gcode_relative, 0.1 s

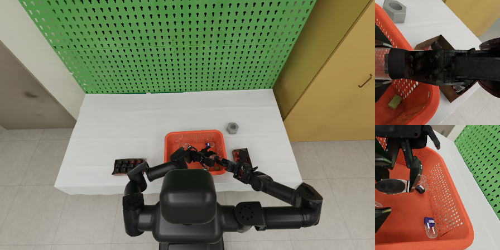R 380 -200 199, 60 63 -50, 26 -74 -63, 54. L 413 -162 171, 22 -71 -67, -78 29 -56, 40. Camera -89 -21 1403, 53 3 -85, 1 -100 -2

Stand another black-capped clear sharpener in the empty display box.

T1 G91 G1 X1.8 Y1.8 Z-1.1 A0.0 B0.0 C0.0 S54.6
T2 G91 G1 X0.0 Y0.0 Z0.0 A0.0 B0.0 C0.0 S0.0
